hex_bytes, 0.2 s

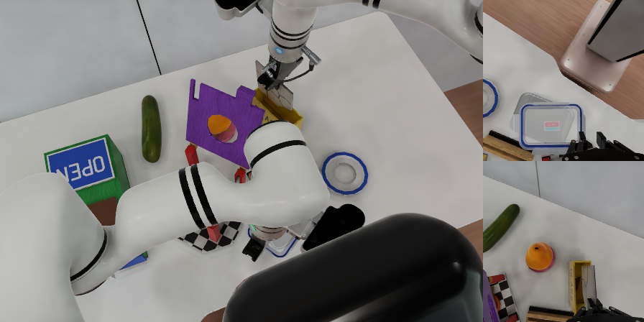R 68 582 427, -1 98 21, 75 -14 65, 4. L 37 636 138, 0 100 0, -60 0 -80, 23. Camera 767, 0 91 41, 100 0 0

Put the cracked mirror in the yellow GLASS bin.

7ED7CD8DD800800800FFF800800800800800800A40
